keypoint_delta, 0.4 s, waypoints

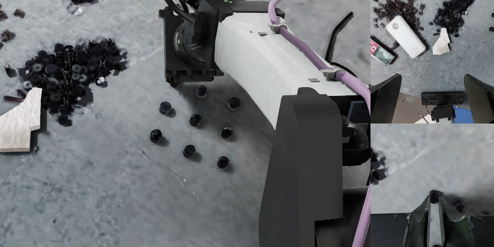R 128 647 392, -7 88 46, 99 0 14, 11. L -122 373 325, 13 88 45, 96 0 -28, 87. Camera 677, 19 89 43, 98 -21 0

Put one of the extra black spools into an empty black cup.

R500500500510500501490500498 L500500500
